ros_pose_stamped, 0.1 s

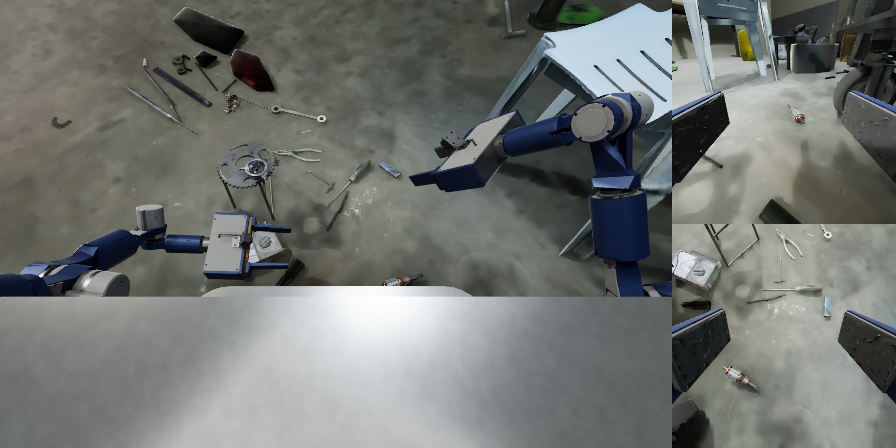R 538 -197 355, 40 42 -81, 75 -66 3, 86. L 421 126 191, 0 -100 -9, -100 0 0, 86. Base. Camera 115 0 901, 46 0 -89, 0 -100 0
right_pose: {position: {x: 0.5377, y: -0.1971, z: 0.3549}, orientation: {x: -0.864, y: -0.399, z: -0.285, w: 0.114}}
right_gripper: {position: 0.0860}
left_pose: {position: {x: 0.4206, y: 0.1259, z: 0.1910}, orientation: {x: 0.522, y: -0.521, z: 0.478, w: 0.477}}
left_gripper: {position: 0.0860}
base: {forward: 0.0000, left: 0.0000, turn_left: 0.000}

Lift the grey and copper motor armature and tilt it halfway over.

right_pose: {position: {x: 0.5237, y: -0.1631, z: 0.2963}, orientation: {x: -0.833, y: -0.492, z: -0.229, w: 0.110}}
left_pose: {position: {x: 0.4206, y: 0.1261, z: 0.1909}, orientation: {x: 0.522, y: -0.522, z: 0.478, w: 0.476}}
